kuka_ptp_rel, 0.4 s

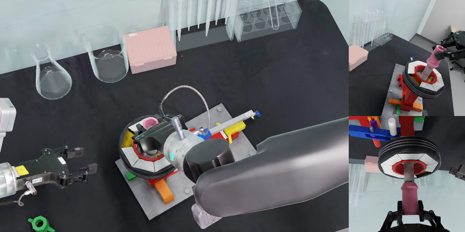R joints 115 22 -112 -110 -33 -2 58, 467 42 274, 66 23 -71, -31 95 3, 28. L joints -55 62 67 -81 -65 21 -56, 464 178 190, 21 -87 -45, -85 -39 35, 46. Camera 93 86 1089, 42 -10 -90, -23 -97 0

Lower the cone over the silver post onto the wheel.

R: PTP_REL {A1 -1.11, A2 -0.34, A3 -0.99, A4 -0.10, A5 -1.30, A6 1.25, A7 -0.36}
R: GRIP(0.0)
L: GRIP(45.4)
